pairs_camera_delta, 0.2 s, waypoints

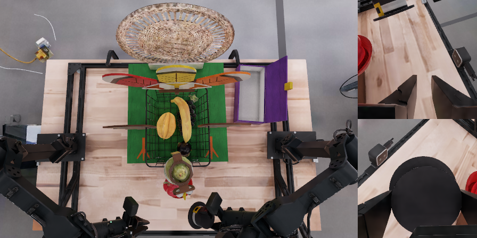R 92 323 667, -68 26 68, -53 -82 -22, 61. L -109 340 656, 74 19 65, -28 96 4, 13. Camera 920, 1 -13 -99

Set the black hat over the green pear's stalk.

R: position x=-13 y=+8 z=+0 rotation rx=+1.9 ry=-1.0 rz=+0.0 grip=-41 | L: position x=+1 y=+0 z=-1 rotation rx=+0.0 ry=+0.2 rz=-0.1 grip=-1
